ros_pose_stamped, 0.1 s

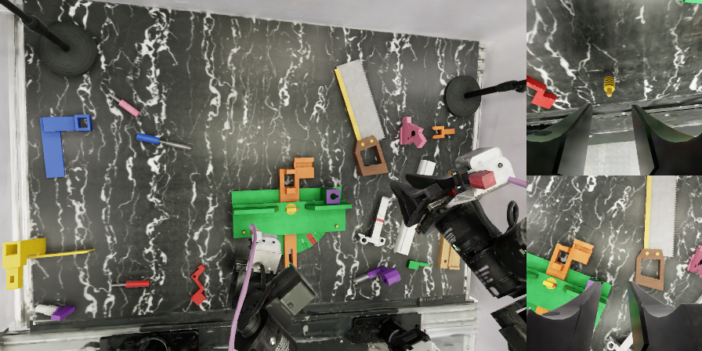R 423 -140 279, 69 28 -67, 40 -92 3, 27. L 166 93 74, 3 -3 -100, -16 -99 2, 38. Camera 458 179 723, -6 -18 -98, 2 -98 18
right_pose: {position: {x: 0.4231, y: -0.1395, z: 0.2793}, orientation: {x: -0.892, y: -0.192, z: -0.403, w: 0.073}}
right_gripper: {position: 0.0271}
left_pose: {position: {x: 0.1664, y: 0.0931, z: 0.0744}, orientation: {x: 0.996, y: -0.082, z: 0.015, w: 0.013}}
left_gripper: {position: 0.0375}

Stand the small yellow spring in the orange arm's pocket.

right_pose: {position: {x: 0.4274, y: -0.1470, z: 0.3097}, orientation: {x: -0.875, y: -0.159, z: -0.450, w: 0.081}}
right_gripper: {position: 0.0274}
left_pose: {position: {x: 0.1540, y: 0.1002, z: 0.0696}, orientation: {x: 0.997, y: -0.082, z: -0.004, w: -0.004}}
